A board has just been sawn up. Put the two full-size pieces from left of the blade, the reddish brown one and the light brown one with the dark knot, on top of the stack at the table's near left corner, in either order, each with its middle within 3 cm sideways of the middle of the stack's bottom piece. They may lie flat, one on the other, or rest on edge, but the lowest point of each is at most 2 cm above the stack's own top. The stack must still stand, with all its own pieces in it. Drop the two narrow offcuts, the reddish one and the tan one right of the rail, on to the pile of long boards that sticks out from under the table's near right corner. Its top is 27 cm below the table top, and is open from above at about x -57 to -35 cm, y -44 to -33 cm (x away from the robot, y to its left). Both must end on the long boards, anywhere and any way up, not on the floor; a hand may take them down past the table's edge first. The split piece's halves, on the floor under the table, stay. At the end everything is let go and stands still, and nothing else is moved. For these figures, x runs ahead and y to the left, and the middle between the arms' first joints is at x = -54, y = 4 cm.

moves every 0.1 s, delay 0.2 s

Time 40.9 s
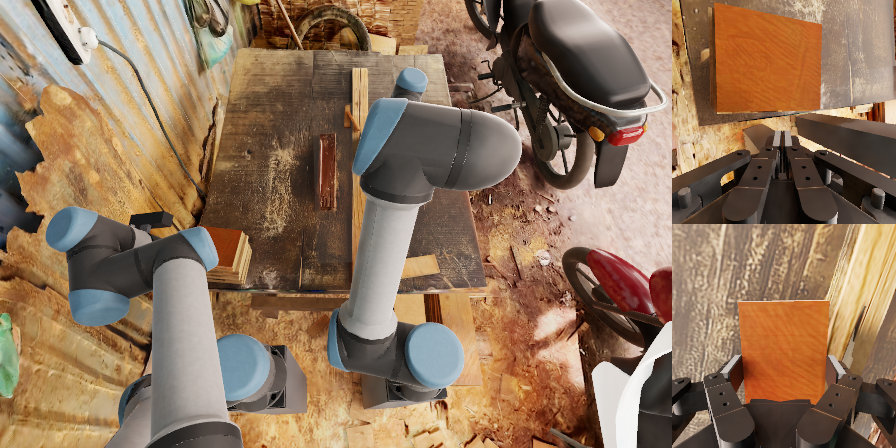C562 R539729436484599498404484476070 L422698326538592512592463489001

R544475435500504500490
R551485421500505501490
R555491411500505501490
R558496406500506501490
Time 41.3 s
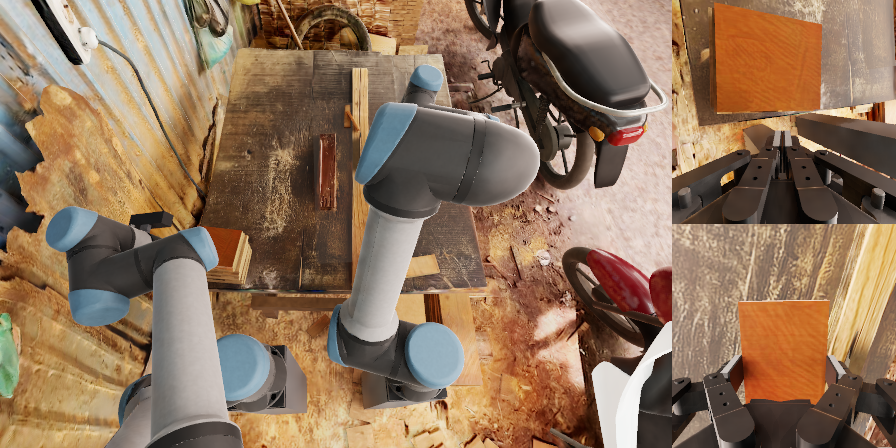C562 R548722424484599498404484478070 L422698326538592512592463489001

R559498403500506501490
R559499402500506500490
R559500401500506500490
R559501401500506500490
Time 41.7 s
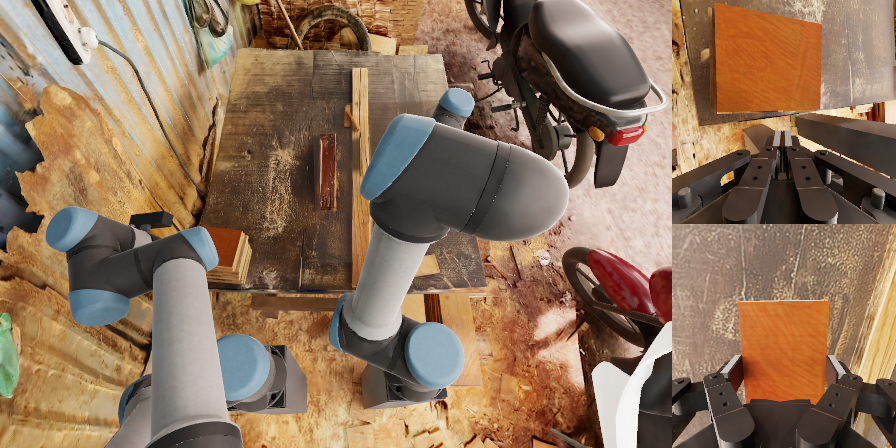C562 R562721401482598498403482483070 L422698326538592512592463489001

R559501401500505500490
R559501401500505501490
R558501400500505501490
R558502400500506501490
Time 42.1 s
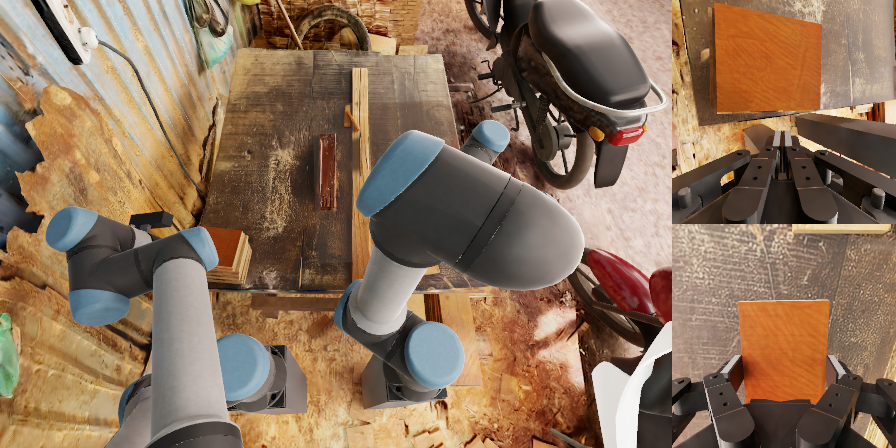C562 R576722377482598499402482488070 L422698326538592512592463489001

R558502400500506501490
R558502400500506501490
R557502400499506500490
R557502400499506500490
